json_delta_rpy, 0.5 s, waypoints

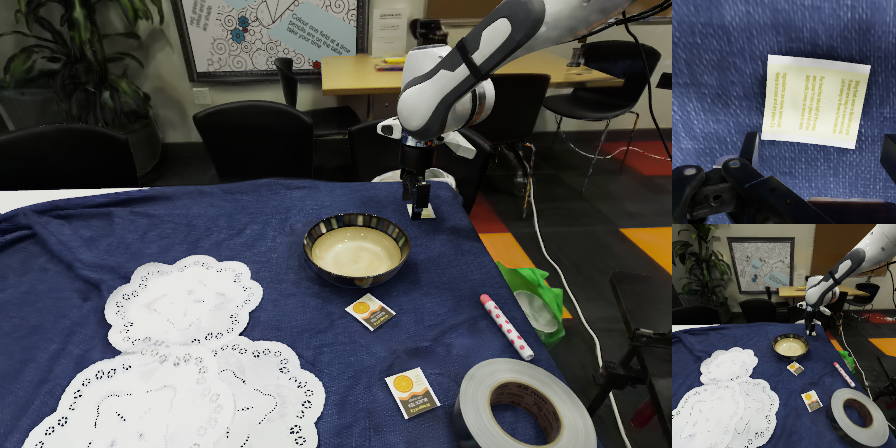R 577 -397 17, 0 0 -100, -40 92 0, 83. Camera 502 354 479, 27 -78 -56, -95 -32 -2

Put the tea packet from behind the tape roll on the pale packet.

{"arm": {"position": {"x": -8.7, "y": 58.1, "z": 83.0}, "rotation": {"roll": -0.1, "pitch": 0.0, "yaw": 1.5}, "grip": 1.00}}
